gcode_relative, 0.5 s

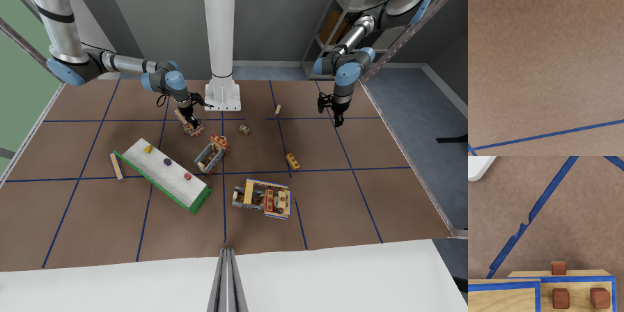R 290 -194 73, 1 2 -100, 80 60 2, 78. L 377 642 182, 10 46 -88, -97 25 2, 57. Camera 857 1 809, -41 7 -91, 6 100 5

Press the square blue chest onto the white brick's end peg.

T1 G91 G1 X0.0 Y0.0 Z0.0 A0.0 B0.0 C0.0 S37.4
T2 G91 G1 X-3.3 Y-26.7 Z2.0 A-0.6 B1.8 C-6.7 S57.7
